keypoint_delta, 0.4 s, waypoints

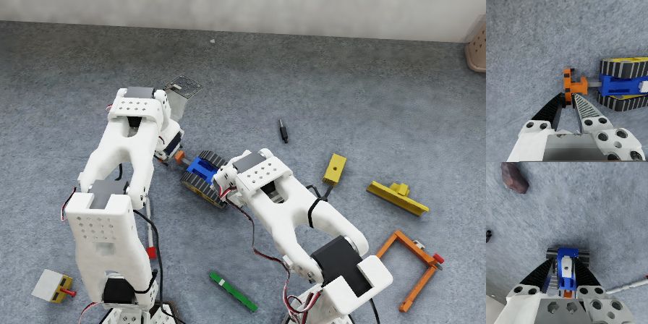R -7 516 185, -13 97 22, -58 10 -81, 14. L -99 521 240, 0 100 0, 85 0 -53, 7. Camera 553, 3 91 41, 100 -3 0

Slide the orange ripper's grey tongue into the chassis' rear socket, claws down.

R500499501491502488507499510 L508500496493500504505500497
